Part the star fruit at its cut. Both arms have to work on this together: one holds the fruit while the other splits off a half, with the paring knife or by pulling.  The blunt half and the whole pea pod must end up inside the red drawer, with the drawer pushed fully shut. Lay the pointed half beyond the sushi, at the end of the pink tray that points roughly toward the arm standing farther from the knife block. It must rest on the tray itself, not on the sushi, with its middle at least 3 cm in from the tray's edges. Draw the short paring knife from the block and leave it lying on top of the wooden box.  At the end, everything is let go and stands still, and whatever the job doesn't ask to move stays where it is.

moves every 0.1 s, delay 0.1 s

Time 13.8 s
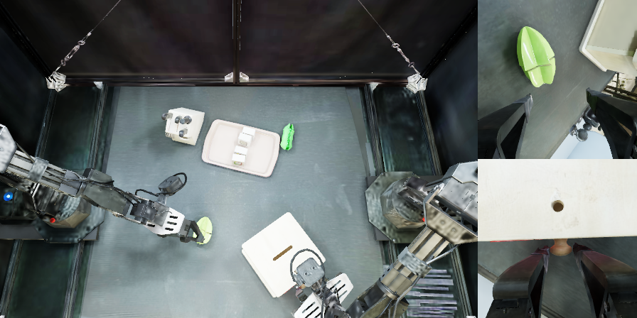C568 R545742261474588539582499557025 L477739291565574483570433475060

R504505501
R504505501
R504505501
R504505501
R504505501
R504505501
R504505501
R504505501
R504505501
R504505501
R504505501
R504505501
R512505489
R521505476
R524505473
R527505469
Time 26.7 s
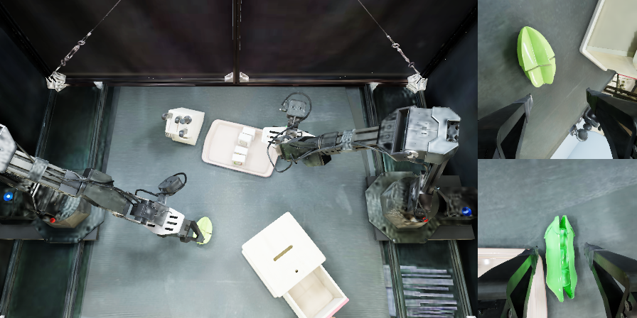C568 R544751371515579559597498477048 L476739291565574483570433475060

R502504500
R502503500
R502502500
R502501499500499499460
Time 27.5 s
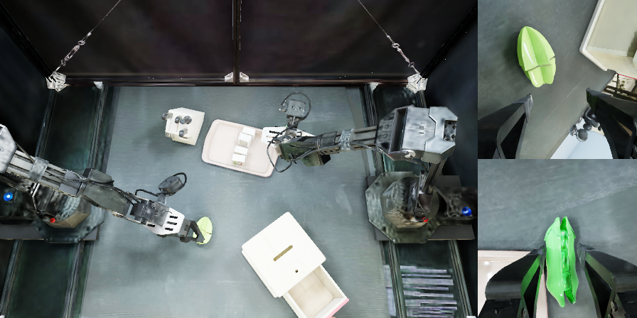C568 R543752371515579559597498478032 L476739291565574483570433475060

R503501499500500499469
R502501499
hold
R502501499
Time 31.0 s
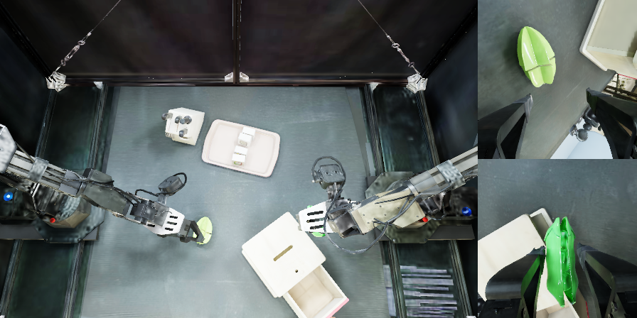C568 R550719295483596522597513518032 L476739291565574483570433475060

R497491462494493499490
R498491454493491498490
R497492465495493499490
R497493466495494498490
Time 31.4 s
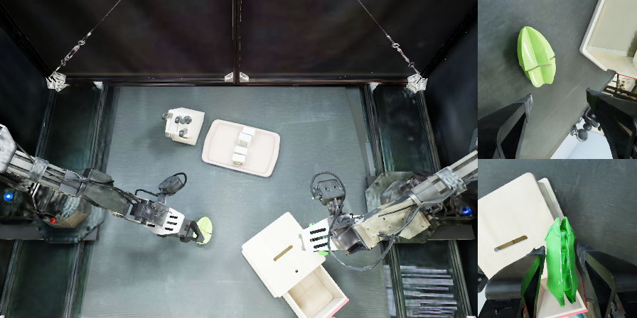C568 R550718285484597516596512524032 L476739291565574483570433475060

R497493461495493498490
R498493454494492497490
R498494466495494498490
R498495466495495497490
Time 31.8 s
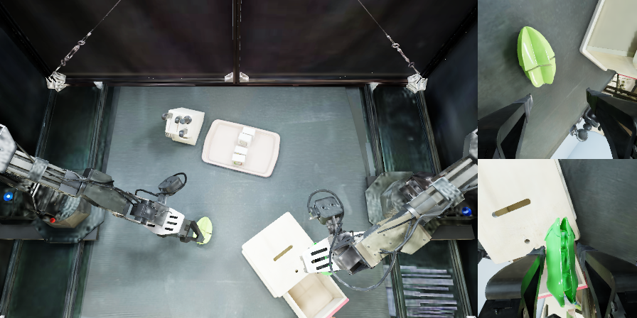C568 R551717272488599509595509530032 L476739291565574483570433475060

R497496462495495496490
R498496466496495497490
R498498468496495497490
R498499468496496496490
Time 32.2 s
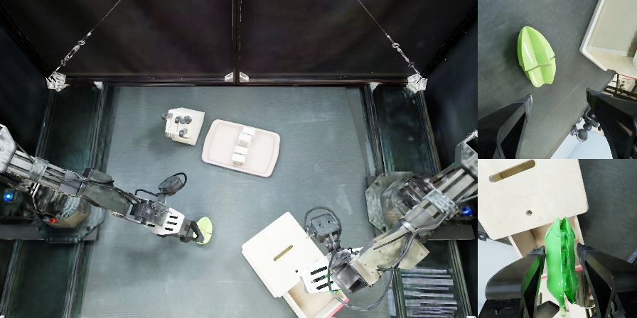C568 R551717263493600505594505534032 L476739291565574483570433475060

R498505468496498493490
R498511471496499491490
R496519482497500494490
R495523490498500498490
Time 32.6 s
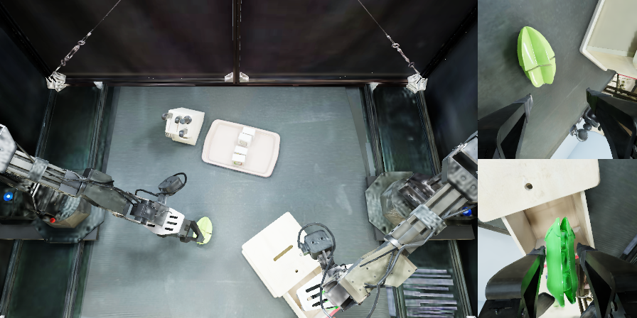C568 R552722255503600503594496535032 L476739291565574483570433475060

R493529496
R495532500
R496527501
R496523501
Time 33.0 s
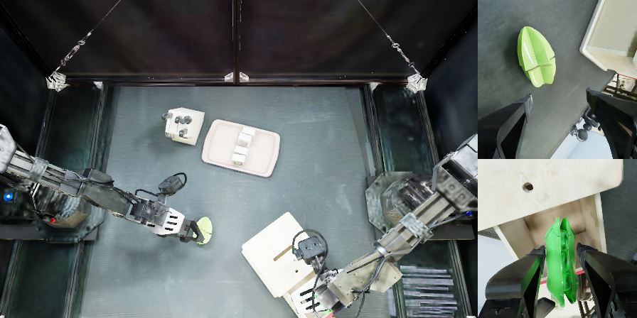C568 R551731255503600502594496535032 L476739291565574483570433475060

R496520501
R496517500
R497514501
R497511500
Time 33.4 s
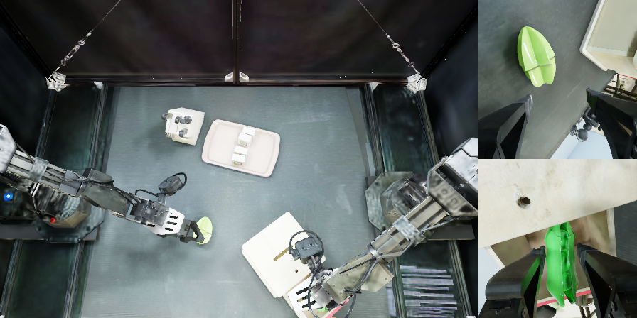C568 R551738256503600502594496535032 L476739291565574483570433475060

R497510500
R497509500
R497509500
R497509500
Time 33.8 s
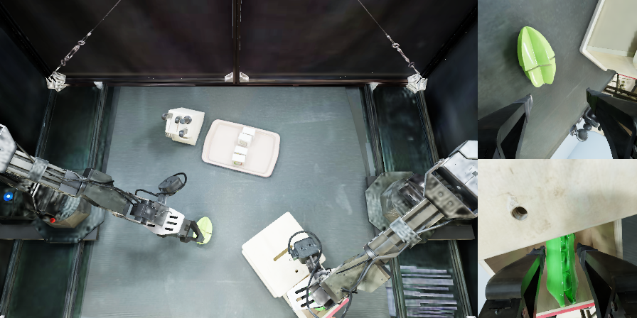C568 R550741256503600502594496535032 L476739291565574483570433475060

R497506500
R498504500
R497501499
R497500499
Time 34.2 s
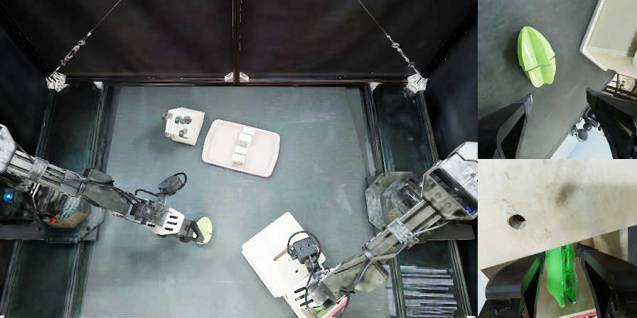C568 R550743256503600502594496535032 L476739291565574483570433475060

R497500499
R497500499
R498500498
R498499499
R498499499
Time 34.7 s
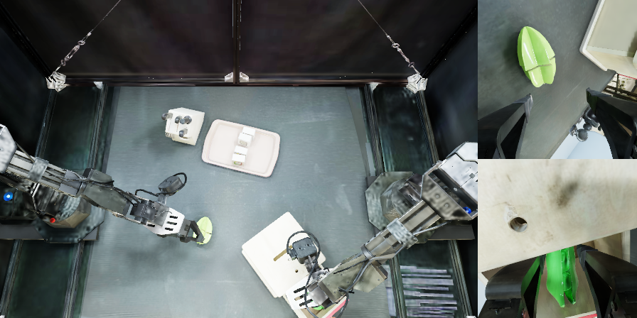C568 R550743256503600502594497535032 L476739291565574483570433475060

R498499498
R498499498
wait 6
R500499500500499500514
R501500500500500500509
R500500500500500500507
hold
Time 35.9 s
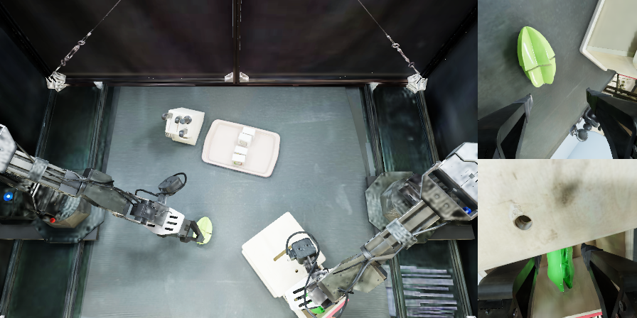C568 R550743256503600502594497535041 L476739291565574483570433475060

hold
hold
R502484499
R503467497
R503454495
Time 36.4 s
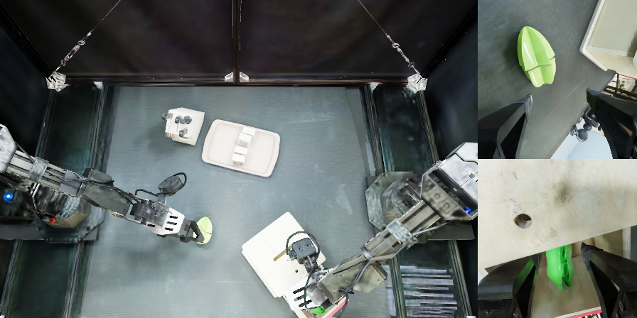C568 R550739256504600502594496535041 L476739291565574483570433475060

R504449493
R504465494
R503482496
R502492498
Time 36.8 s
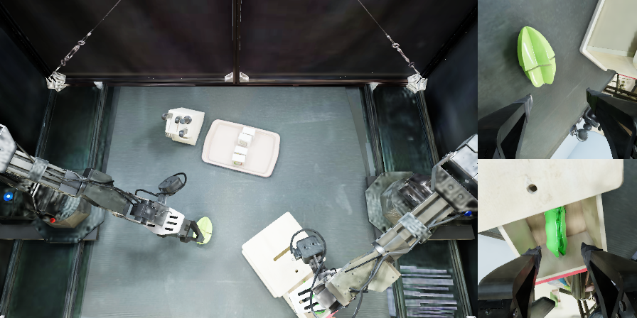C568 R550728255504600502593496535041 L476739291565574483570433475060

R501494498
R501496498
R501498498
hold
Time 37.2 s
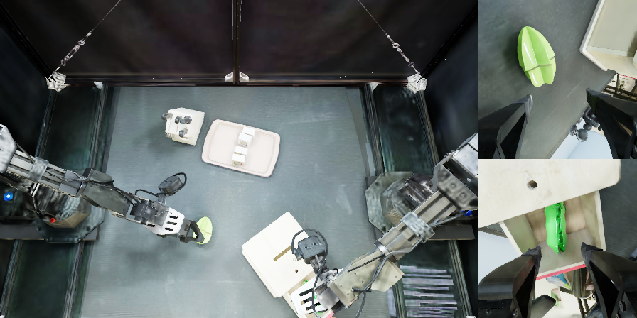C568 R551727254503600502594497535041 L476739291565574483570433475060

hold
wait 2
L498490503500500502488
L497481506499500504488
L496482515495498508493
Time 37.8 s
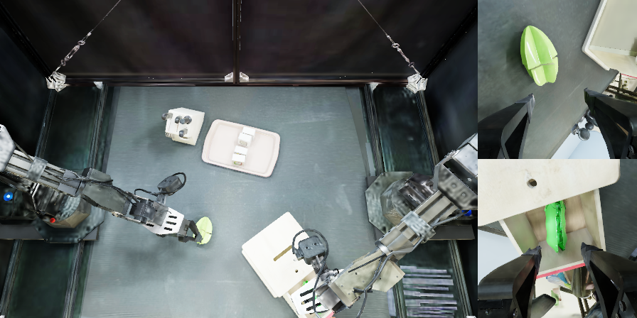C568 R551727254503600501594497535041 L475738292562577483572436473050

L496488520492496510500
L498493516492495508500
L499496512490496506500
L500498510490498505500
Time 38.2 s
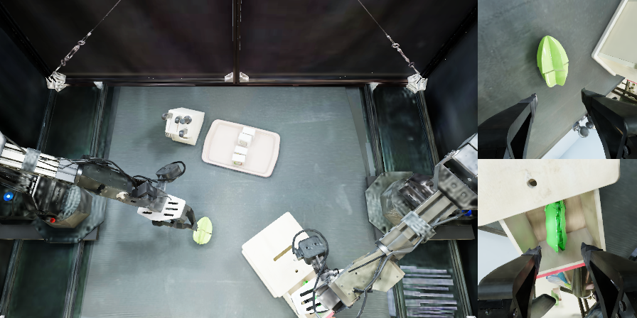C568 R551727254503600501594497535041 L472737297553582479580443480049

L502499512490497505500
L503498508492497503500
L505499503494499501500
L507501501494500501500
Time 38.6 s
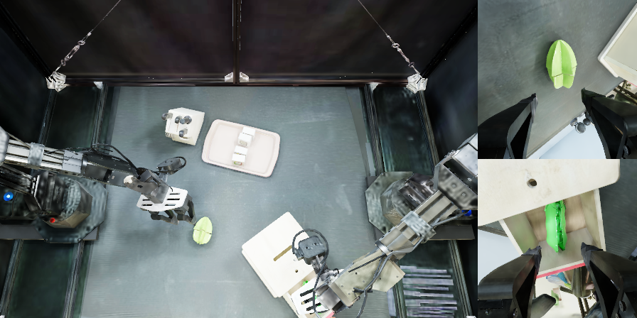C568 R551727254503600501594497535041 L471738300548583472584447488049

L508503501494500501500
L508503502494499501500
L508503501494499501500
L507500501495499500500
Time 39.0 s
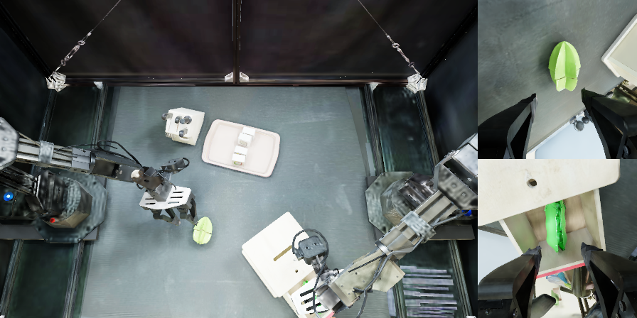C568 R551727254503600501594497535041 L471741300546582467585449491049

L506498501
L506496501
L505496501
L505496501
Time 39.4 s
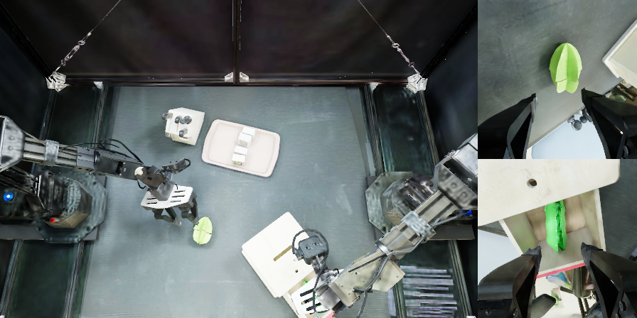C568 R551727254503600501594497535041 L472742300546582465586449493049

L505496501
L504496501
L502497501
L501498500
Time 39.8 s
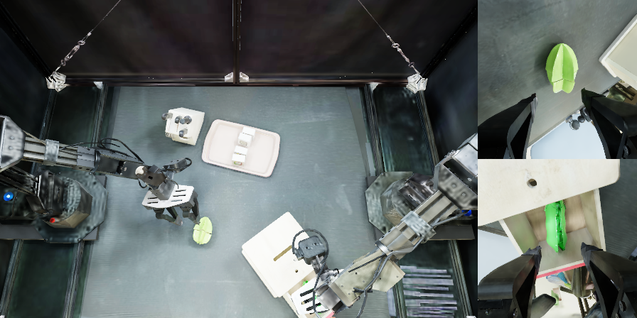C568 R551727254503600501594497535041 L473741301547581465585448493049

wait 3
L505506498
L509512496500501500500
L510515496
L506510495
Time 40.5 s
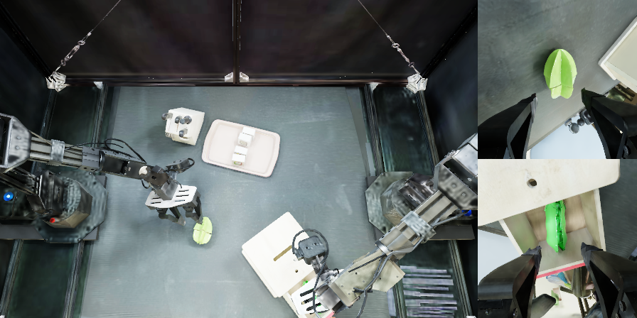C568 R551727254503600501594497535041 L475744301547581465585448493049

L504508494
L504507494
L504508494500502501500
L504508494
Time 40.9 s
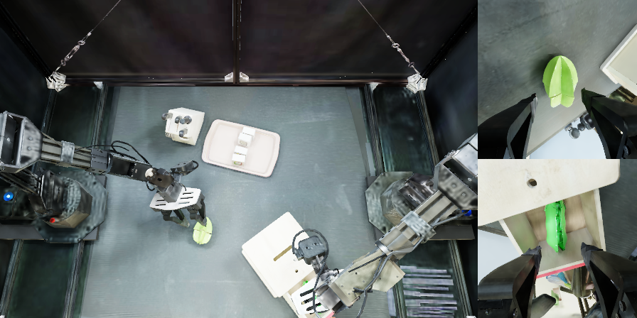C568 R551727254503600501594497535041 L477746300546581465585448493049

L504507494
L503507494
L502505495
L501504495
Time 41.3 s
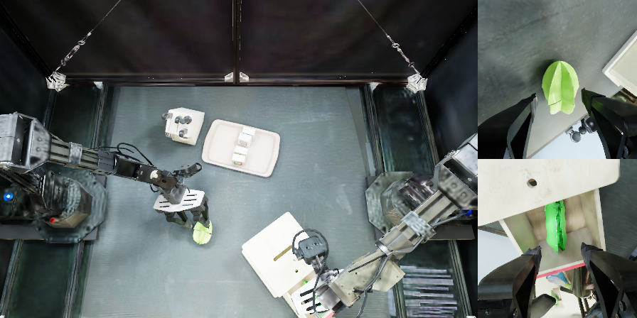C568 R551727254503600501594497535041 L479748300546581464585449493049

L501503496
L500502495
L499501496500501500460
L498501496500501500460
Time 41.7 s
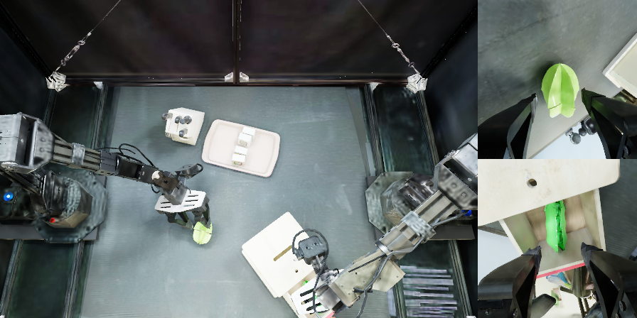C568 R551727254503600501594497535041 L479749300546581465585448493035

L498501496500501501466
L498501496500501501473
L498501497499501501474
L499501498499501500474
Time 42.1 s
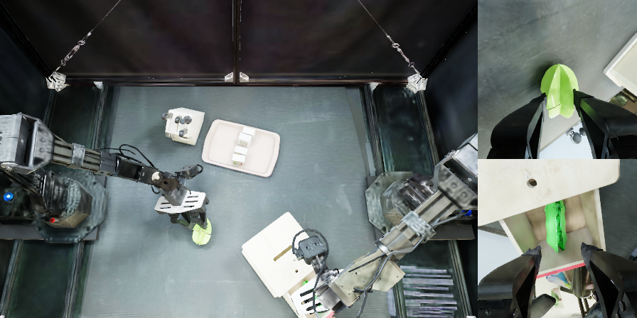C568 R551727254503600501594497535041 L479749299546581464585449492027

hold
hold
hold
hold
